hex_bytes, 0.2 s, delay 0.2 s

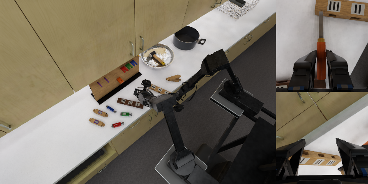R 201 1097 593, -40 89 21, -91 -35 -23, 64. L 60 1080 625, 20 82 54, 93 2 -36, 18. Camera 1132, 0 86 52, 100 0 0

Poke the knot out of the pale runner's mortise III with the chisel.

7F784979282194195F0107BA80E8757E97FA81DF21
